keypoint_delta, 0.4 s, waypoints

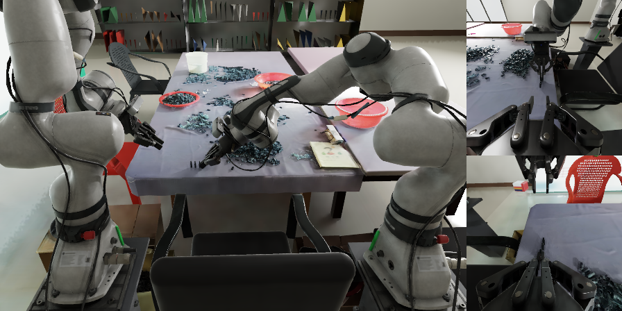R -120 665 1095, -75 66 -3, -3 1 100, 5. L -277 571 1088, 77 64 2, 3 0 -100, 33. Camera 680, 0 50 87, 100 0 0

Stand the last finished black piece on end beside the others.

R497506501498497505498496495 L500500500499500504500501495
